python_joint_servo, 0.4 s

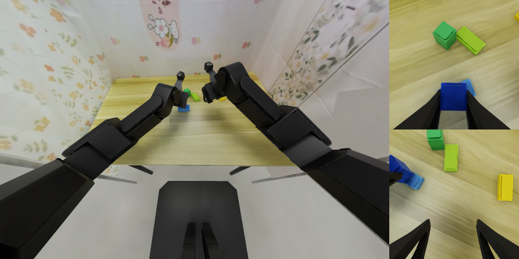R joints -43 17 47 -97 -35 -21 88, 602 -50 106, 38 22 -90, 50 -87 0, 60. L joints 37 -23 -51 97 34 31 -69, 620 89 64, 57 -20 -80, -34 -94 -1, 30. Torso joints 100. Base. Camera 220 24 466, 50 0 -86, 0 -100 0
right.servo_j([-0.744, 0.292, 0.826, -1.693, -0.610, -0.366, 1.543])
right.gripper.move(0.060)
left.servo_j([0.647, -0.396, -0.891, 1.698, 0.600, 0.535, -1.198])
left.gripper.move(0.030)
torso.move(0.100)
base.move(0.000, 0.000, 0.000)

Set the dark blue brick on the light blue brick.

right.gripper.move(0.059)
left.servo_j([0.640, -0.392, -0.896, 1.701, 0.600, 0.540, -1.204])
left.gripper.move(0.024)
